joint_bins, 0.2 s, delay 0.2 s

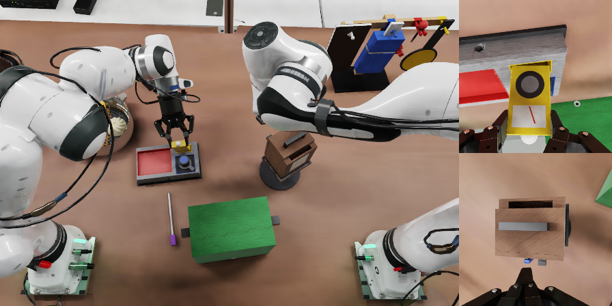R joints 28 -2 26 -116 -11 104 -157, 326 -151 306, 5 -26 -96, -58 78 -24, 0. L joints -60 37 33 -103 -45 88 -9, 337 169 111, -72 -16 -67, 11 -99 12, 51. Camera -151 -7 1105, 42 0 -91, 2 -100 1

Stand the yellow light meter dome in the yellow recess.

128 128 128 128 128 128 128 0 143 152 120 160 126 100 115 31
